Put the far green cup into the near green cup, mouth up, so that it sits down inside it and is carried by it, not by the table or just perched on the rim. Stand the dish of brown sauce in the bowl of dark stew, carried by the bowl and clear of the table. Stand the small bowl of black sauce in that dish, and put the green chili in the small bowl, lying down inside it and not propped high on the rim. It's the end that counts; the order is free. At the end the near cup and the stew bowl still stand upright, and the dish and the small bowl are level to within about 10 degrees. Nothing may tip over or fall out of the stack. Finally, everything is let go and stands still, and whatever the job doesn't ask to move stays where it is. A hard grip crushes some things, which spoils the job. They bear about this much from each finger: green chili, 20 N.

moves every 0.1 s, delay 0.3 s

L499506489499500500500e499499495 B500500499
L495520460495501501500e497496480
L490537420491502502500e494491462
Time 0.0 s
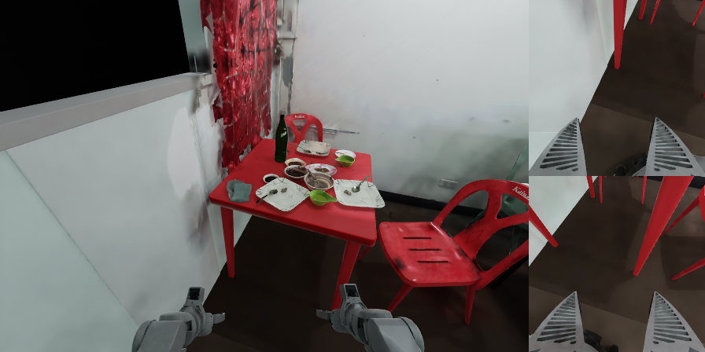C533 R566715349501587550600500499119e554609231 L447717346499587549600501501119e438608229 E500533

L486546387487502503500e491485447
L484546365484503504500e490478440
L485538358484504504500e490473440
L487527364485504503500e490470445
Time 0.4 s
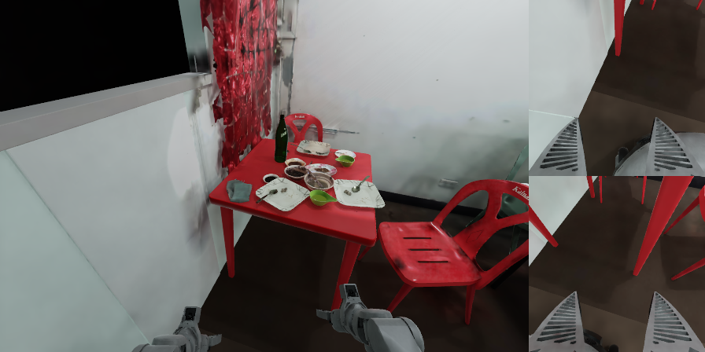C533 R566715349501587550600500499119e554609231 L444726326498591542600503499119e437606220 E500533

L490516388488503502500e492472456
L494508428492502501500e495481473
L498502468497501500500e498491488
L500500493
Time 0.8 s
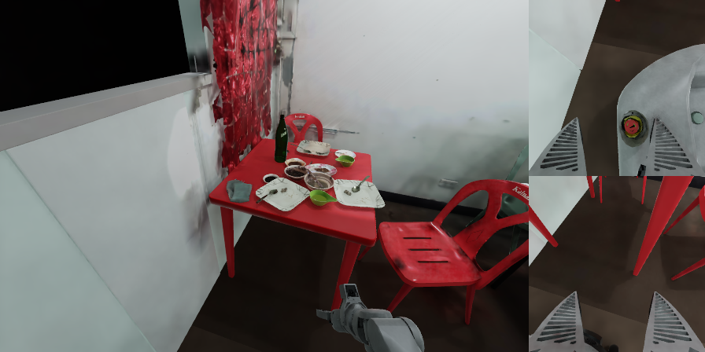C533 R566715349501587550600500499119e554609231 L439740275495597523600506494119e433597200 E500533

hold
hold
hold
R496498504500499501500e502501502
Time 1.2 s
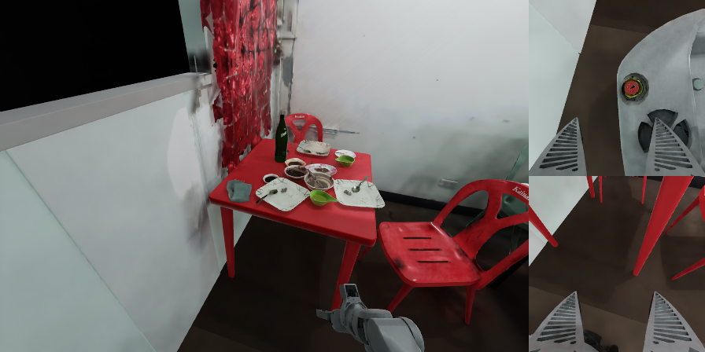C533 R566715349501587550600500499119e554609231 L438741262495598518600507492119e432593194 E500533

R486492515501495503500e508502508
R472483529503489505500e517503516
R463475540504484506500e526504525
R459468543504480507500e534502534
R460463539502478507500e542499541
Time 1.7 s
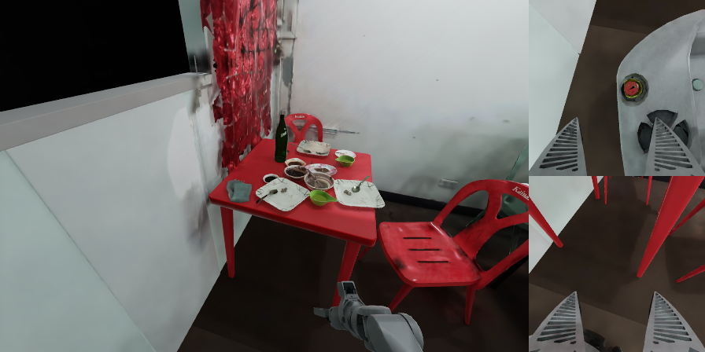C533 R561713352495586551600503504119e557609233 L438741262495598519600506492119e432593194 E500533

R467461530500476506500e549494547
R482460520497475504500e554486551
R501461508494477502500e557478552
R521461498491480501500e560468550
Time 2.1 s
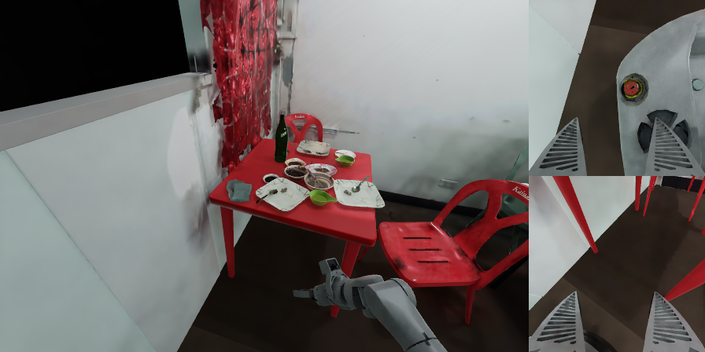C533 R541701365470583548593515533119e570609246 L438741262495598519600506492119e432593194 E500533

R542459489488484500500e562459547
R562453486486489499500e560450540
R573446482484495499500e558443532
R578437482484501500500e554439522
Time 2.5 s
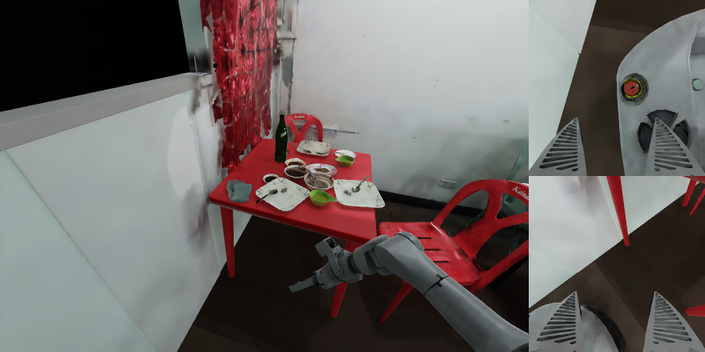C533 R537687362451584524576527559119e592600264 L438741262495598519600506492119e432593194 E500533

R577429482485506502500e549438511
R570424484487510504500e542440501
R560424486489513505500e536445493
R549426489492515507500e529451487
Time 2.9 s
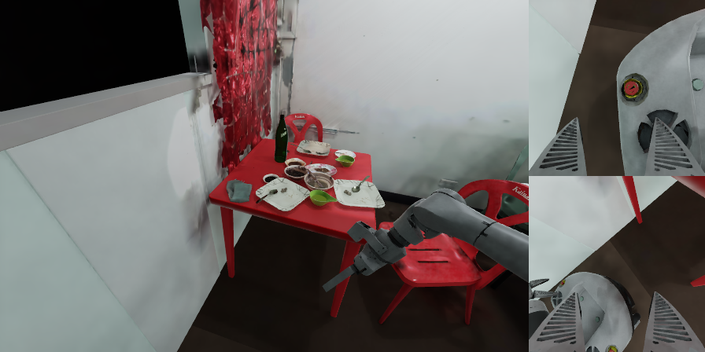C533 R561667350447585499570544556119e614579275 L438741262495598519600506492119e432593194 E500533

R539431492494514508500e523459484
R531443493496512507500e517468484
R520454498498510506500e511476487
R513473498499507504500e507486491
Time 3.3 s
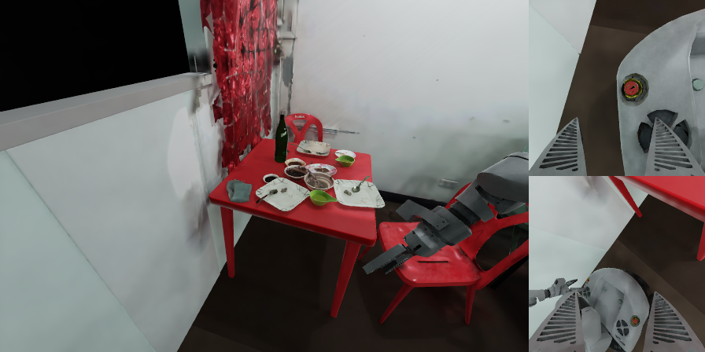C533 R581638341438578494572560535119e627559272 L438741262495598519600506492119e432593194 E500533

R506488501500503502500e503494496
R502496501
R500498502
R500499502
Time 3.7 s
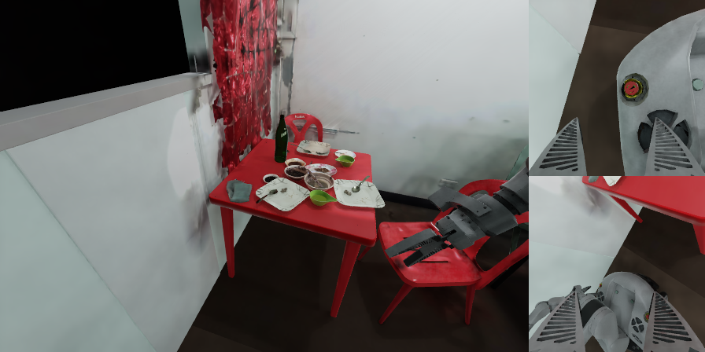C533 R588624339432574499571566525119e631551268 L438741262495598519600506492119e432593194 E500533

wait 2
B505500500
B510499501
B515499501
B519498501
B521498501
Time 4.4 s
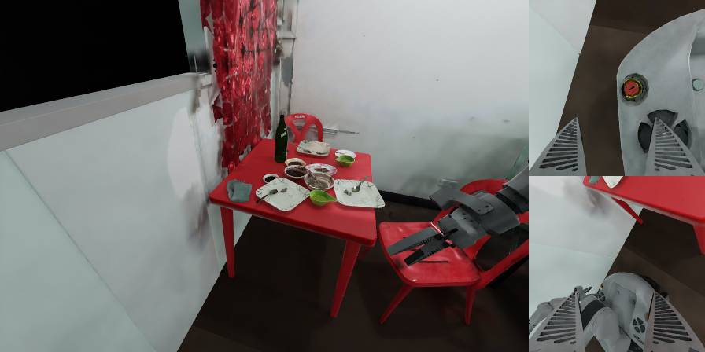C533 R588623340432573499571566524119e631551268 L438741262495598519600506492119e432593194 E500533

B522497502
B522497502
B522496502
B522496502
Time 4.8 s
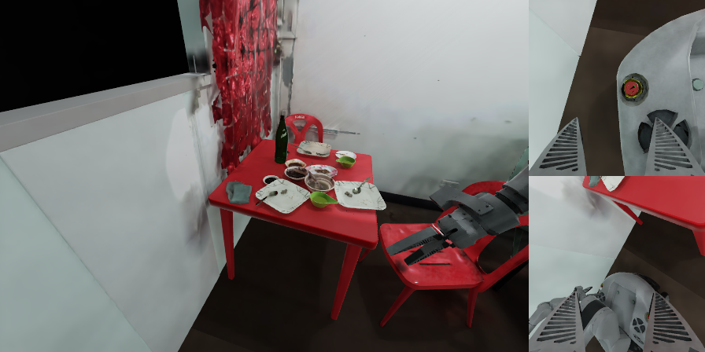C533 R588626341432573499571566524119e631554269 L437744264495598519599506492119e431596195 E500533

B522496502
B522496502
B522496502
B522496502
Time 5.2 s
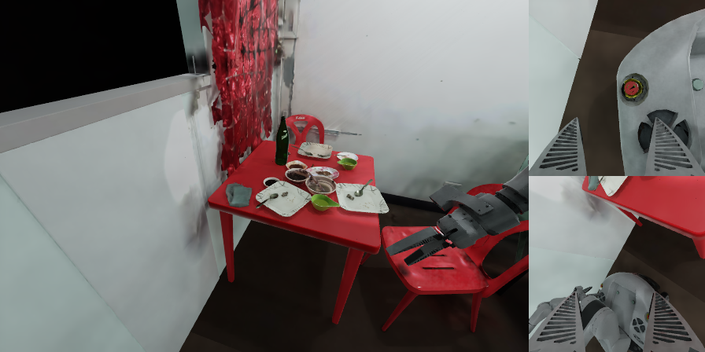C533 R587620341432573499571566525119e631548269 L437738263495598518600506493119e432590194 E500533

B522496502
B522496502
B522496502
B522496502
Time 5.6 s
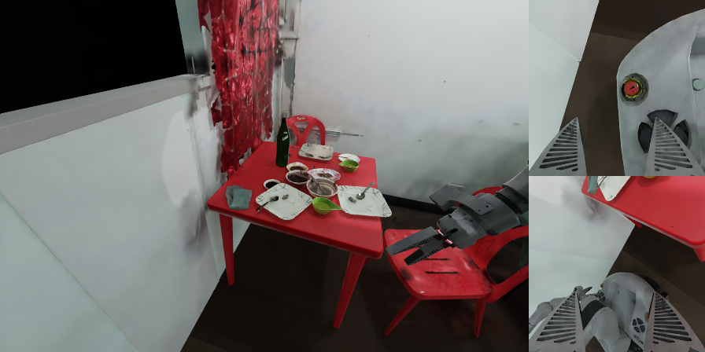C533 R587624342432573499571566525119e631551271 L437742264495598518600506493119e432593195 E500533

B522496502
B522496502
B522496502
B522496502
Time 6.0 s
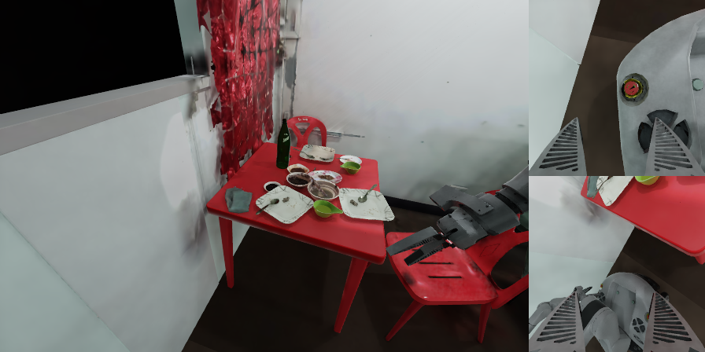C533 R588623340432573499571566525119e632551269 L438741262495598518600506493119e433593193 E500533

B522496502
B522496502
B522496502
B522496502
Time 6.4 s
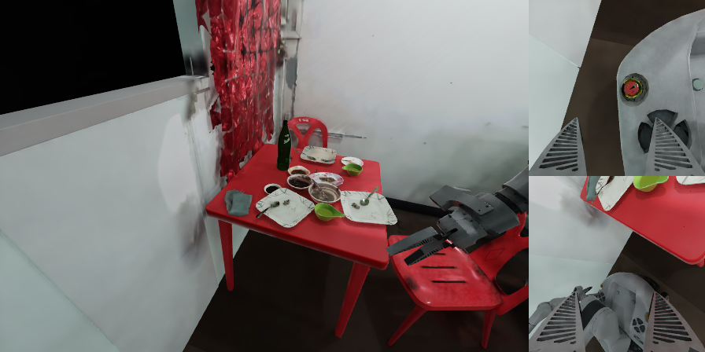C533 R589623339432573499571566525119e633550268 L439740260495598518600506493119e434592192 E500533

B522497502
B522497502
B522497502
B522496502
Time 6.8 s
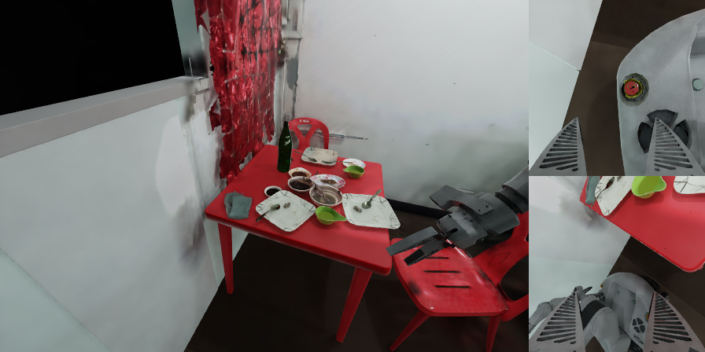C533 R588621340432573498570566525119e632549269 L439739261495598518600506494119e433591192 E500533

B522496502
B522496502
B522496502
B522496502
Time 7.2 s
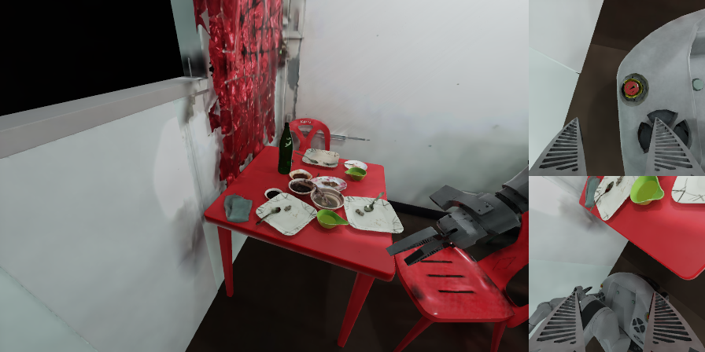C533 R589621342432573498570566526119e634549271 L441739261495598518600506495119e436591192 E500533

B522496502
B522496502
B522496502
B523496502
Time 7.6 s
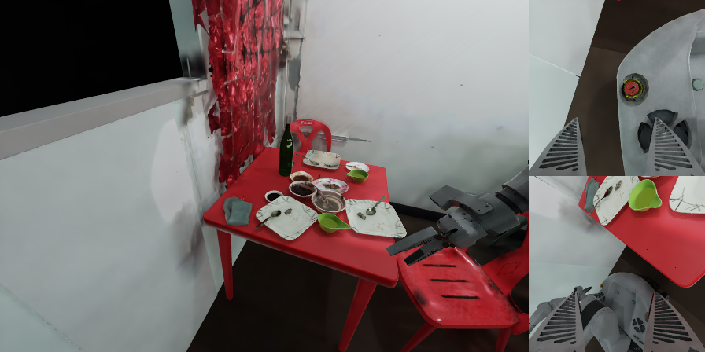C533 R589622339432573499571566525119e632550267 L439740260495598518600506493119e433592192 E500533

B523496502
B523496502
B522496502
B522496502
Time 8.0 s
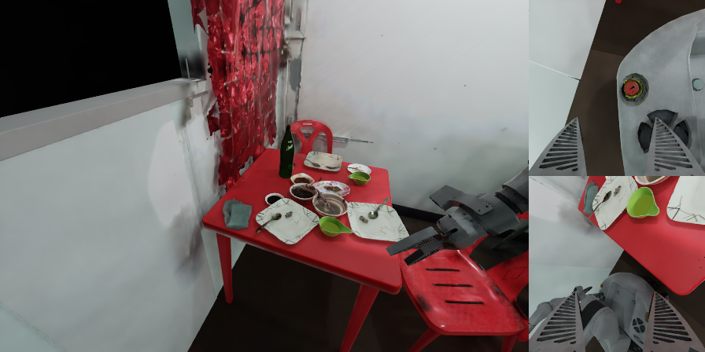C533 R586622337432573499571566524119e630550265 L436740260495598519599506492119e430592191 E500533

B522496502
B522496502
B522496502
B522496502
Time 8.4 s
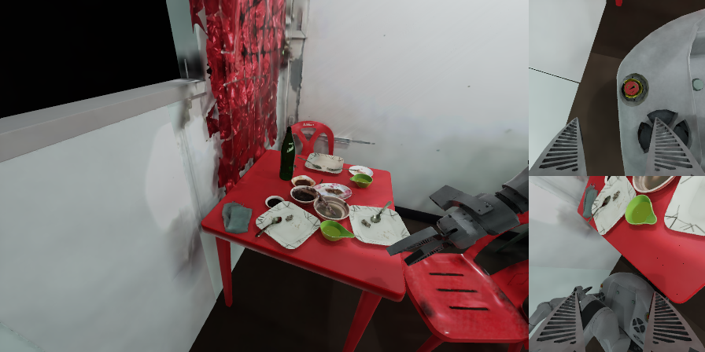C533 R592625343432573499571566525119e635552271 L442742265495598518600506492119e436594197 E500533

B522496502
B522496502
B522496502
B522496502
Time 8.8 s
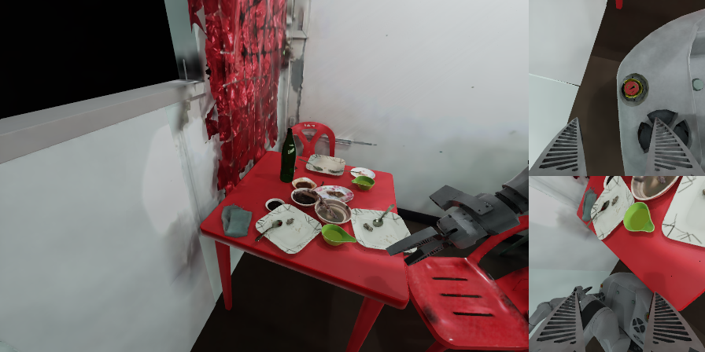C533 R591622342432573499571566524119e634550270 L440740265495598519599506492119e434592197 E500533

B522496502
B522496502
B522496502
B522496502
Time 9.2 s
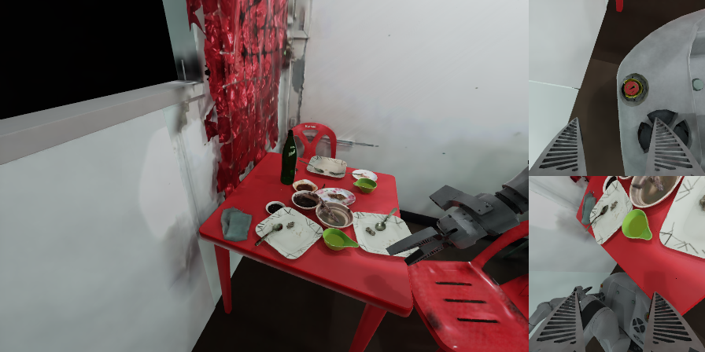C533 R588623339432573499571566525119e631551267 L437741262495598518600506492119e431593193 E500533

B522496502
B522496502
B522496502
B522496502
